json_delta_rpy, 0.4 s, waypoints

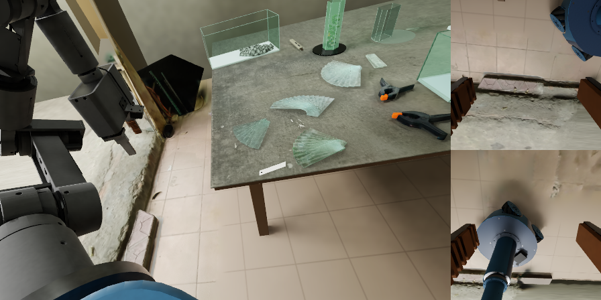R 272 -486 269, -1 0 -100, -67 -74 0, 68. L 282 489 270, 1 0 -100, -67 -74 0, 68. Base. Head 42 48. Camera 177 37 545, 46 58 -68, 64 -74 -20

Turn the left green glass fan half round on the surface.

{"right": {"position": {"x": -0.3, "y": -0.2, "z": 0.0}}, "left": {"position": {"x": 0.4, "y": -0.1, "z": 0.0}}, "base": {"forward": 19.2, "left": -6.8, "turn_left": -2.2}}
